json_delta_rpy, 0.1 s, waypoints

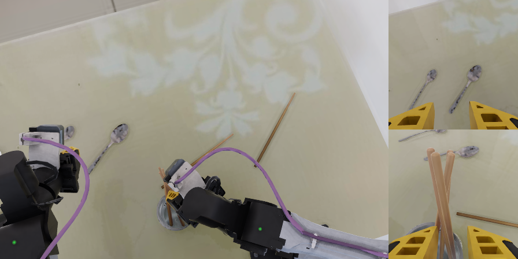R 172 7 159, 53 51 -68, 62 -78 -10, 23. L 282 218 235, 71 -18 -68, -24 -97 1, 26. Camera 51 -4 1060, 26 -5 -96, -20 -98 0

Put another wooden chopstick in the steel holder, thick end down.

{"right": {"position": {"x": 0.7, "y": 6.2, "z": 7.9}, "rotation": {"roll": 2.2, "pitch": -0.4, "yaw": 0.9}, "grip": 0.26}, "left": {"position": {"x": -0.1, "y": -0.1, "z": -0.5}, "rotation": {"roll": 0.0, "pitch": 0.0, "yaw": -0.5}, "grip": 0.27}}
